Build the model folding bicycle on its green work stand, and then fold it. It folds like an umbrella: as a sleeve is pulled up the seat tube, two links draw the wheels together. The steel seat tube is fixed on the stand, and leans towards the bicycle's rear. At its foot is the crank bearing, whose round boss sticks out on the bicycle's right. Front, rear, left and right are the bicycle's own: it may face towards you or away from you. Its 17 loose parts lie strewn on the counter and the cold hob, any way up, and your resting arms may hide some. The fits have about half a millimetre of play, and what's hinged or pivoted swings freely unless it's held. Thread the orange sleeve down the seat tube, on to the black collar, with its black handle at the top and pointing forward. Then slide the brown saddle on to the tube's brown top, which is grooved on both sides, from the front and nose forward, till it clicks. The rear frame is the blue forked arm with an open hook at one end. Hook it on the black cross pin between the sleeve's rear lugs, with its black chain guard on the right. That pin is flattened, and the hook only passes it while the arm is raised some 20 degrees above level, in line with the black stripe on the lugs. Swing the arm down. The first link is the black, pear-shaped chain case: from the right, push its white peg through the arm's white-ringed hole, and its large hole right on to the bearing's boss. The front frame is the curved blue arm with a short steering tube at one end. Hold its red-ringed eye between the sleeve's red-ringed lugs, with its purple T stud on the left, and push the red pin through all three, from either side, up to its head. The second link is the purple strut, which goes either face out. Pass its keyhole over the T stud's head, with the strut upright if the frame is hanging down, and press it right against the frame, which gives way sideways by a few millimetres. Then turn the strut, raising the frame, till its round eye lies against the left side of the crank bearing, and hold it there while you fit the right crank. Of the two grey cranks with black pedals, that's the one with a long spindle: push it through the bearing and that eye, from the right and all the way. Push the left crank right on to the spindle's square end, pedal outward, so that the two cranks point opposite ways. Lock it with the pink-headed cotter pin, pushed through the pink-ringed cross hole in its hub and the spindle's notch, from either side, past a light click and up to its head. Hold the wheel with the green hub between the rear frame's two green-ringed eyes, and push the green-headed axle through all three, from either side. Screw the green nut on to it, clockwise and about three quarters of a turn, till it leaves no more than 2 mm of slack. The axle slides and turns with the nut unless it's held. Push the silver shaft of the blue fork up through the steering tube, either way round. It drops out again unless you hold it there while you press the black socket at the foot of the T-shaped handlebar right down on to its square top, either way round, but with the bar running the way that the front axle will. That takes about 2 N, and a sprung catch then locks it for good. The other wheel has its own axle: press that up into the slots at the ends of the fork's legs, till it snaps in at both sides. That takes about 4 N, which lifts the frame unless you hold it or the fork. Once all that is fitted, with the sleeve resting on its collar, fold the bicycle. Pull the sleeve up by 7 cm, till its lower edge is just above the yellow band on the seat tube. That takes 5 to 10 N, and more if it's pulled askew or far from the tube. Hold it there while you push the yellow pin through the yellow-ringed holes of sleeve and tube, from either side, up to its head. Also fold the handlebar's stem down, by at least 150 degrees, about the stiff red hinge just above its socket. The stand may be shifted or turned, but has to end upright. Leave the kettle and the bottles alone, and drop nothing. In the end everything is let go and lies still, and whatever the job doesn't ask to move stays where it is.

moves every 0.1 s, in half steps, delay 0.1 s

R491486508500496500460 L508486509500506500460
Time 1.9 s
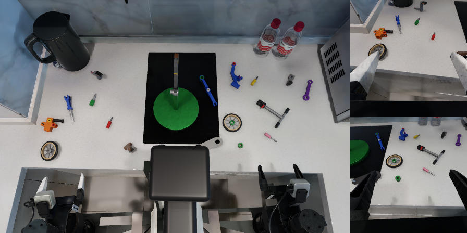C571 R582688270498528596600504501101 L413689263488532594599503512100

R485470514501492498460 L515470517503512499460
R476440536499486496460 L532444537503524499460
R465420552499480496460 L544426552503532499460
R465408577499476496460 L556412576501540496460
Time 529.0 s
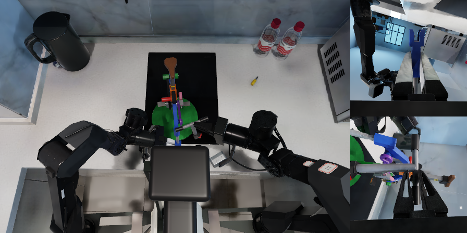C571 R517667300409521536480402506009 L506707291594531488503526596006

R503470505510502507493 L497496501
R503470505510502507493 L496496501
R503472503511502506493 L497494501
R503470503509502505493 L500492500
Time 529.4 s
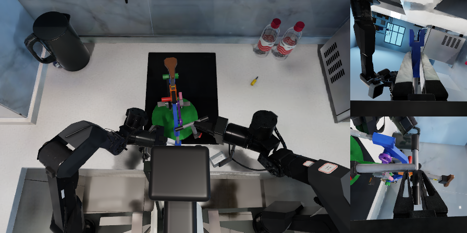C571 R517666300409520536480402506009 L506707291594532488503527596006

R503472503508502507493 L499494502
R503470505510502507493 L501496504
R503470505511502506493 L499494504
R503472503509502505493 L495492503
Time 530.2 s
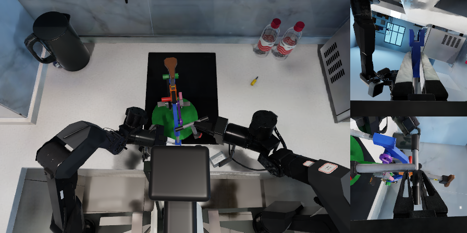C571 R517666300409521536480402506009 L506706291594532488503527596006

R503472503508502507493 L499492502
R503472503508502507493 L497494503
R503472503511502506493 L497494501
R503470505511502506493 L497496501
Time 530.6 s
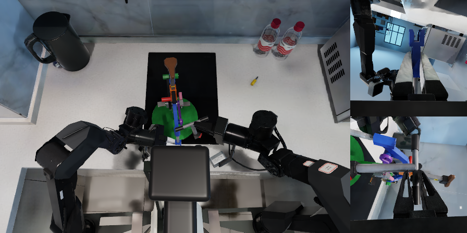C571 R517667300409521536480402506009 L506706291594532488503527596006

R503470505510502507493 L497496501
R503472503508502507493 L497496501
R503472503509502505493 L497496501
R503472503509502505493 L497496501
R503470503510502507493 L497496501
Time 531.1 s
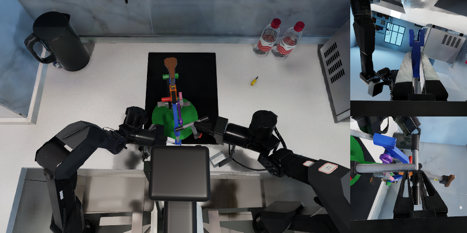C571 R518667300409521536480402507009 L506705291594532488503527596006

R503468505510502507493
R503470505511502506493
R503472503511502506493
R503470503510502507493
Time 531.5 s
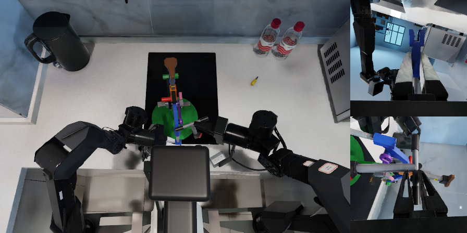C571 R518667300409521536480402506009 L506705291594532488503527596006

R503470503508502507493
R503470503508502507493
R503470503511502506493
R503472503511502506493
R503472503510502507493
R503470503508502507493
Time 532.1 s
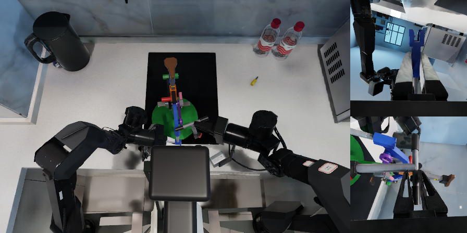C571 R518666300409521537480402506009 L506705291594532488503527596006

R503470503509502505493
R503472503509502505493
R503468505510502507493
R503468505510502507493
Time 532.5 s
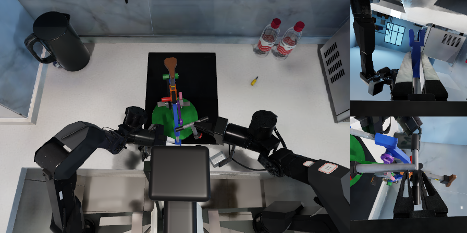C571 R518667300409521536480402507009 L506705291594532488503527596006

R503468503510502507493
R503470503510502507493
R503470505510502507493
R503470505511502506493
R503470503511502506493
R503472503508502507493
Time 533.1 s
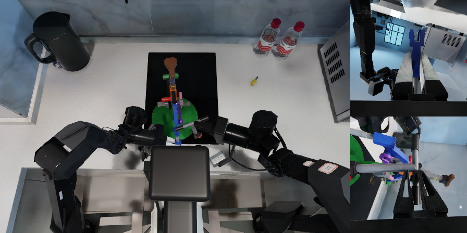C571 R518666300409521537480402506009 L506705291594532488503527596006

R503470503510502507493 L502502501
R503470503511502506493 L502502501497500501495
R503470503511502506493 L502496501
R503470503508500507493 L501490503
R503470503508500507493 L501484504
R503470505511502506493 L501486504
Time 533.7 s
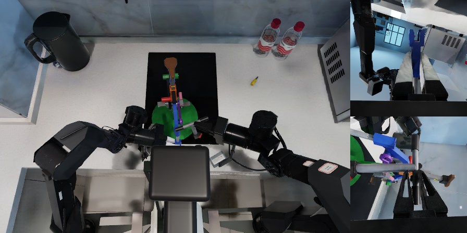C571 R517667300409521536480402506009 L506704291594532488503528596006

R503470505511502506493 L501486504
R503470503510502507493 L501486504
R503470503510502507493 L501484504
R503472505511502506493 L502482507
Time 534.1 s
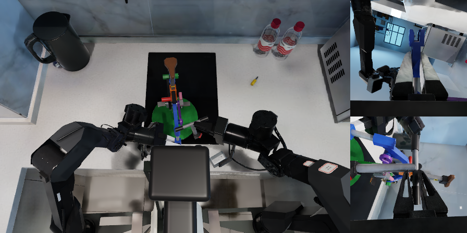C571 R517666300409521536480402506009 L506702292594532488503528596006

R503472505509502505493 L500482506
R503472503509502505493 L500484506
R503470503510502507493 L501484504
R503470505510502507493 L500484506
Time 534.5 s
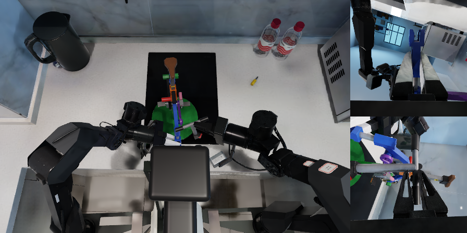C571 R517667300409521536480402507009 L506699293594532488503528596006

R503470505511502506493 L500484506
R503472503509502505493 L500484506
R503472503508502507493 L501484504
R503470505510502507493 L500482506
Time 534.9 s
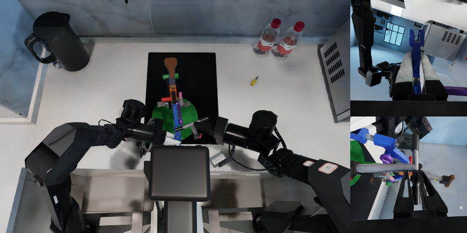C571 R517667300409521536480402507009 L506697293594532488503528596006

R503470505511502506493 L500482506
R503470503511502506493 L502482507
R503472503508502507493 L501484504
R503472505510502507493 L501490504
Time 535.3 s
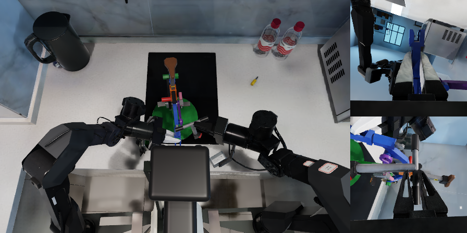C571 R517666300409521536480402506009 L506694294594532488503528596006

R503472505511502506493 L501496503
R503472503511502506493
R503472503508502507493
R503472503509502505493
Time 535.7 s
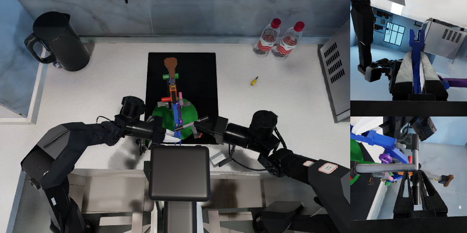C571 R517666300409520536480402506009 L506693294594532488503528596006

R503472503509502505493
R503472503508502507493
R503470505510502507493
R503470505511502506493
R503470505511502506493
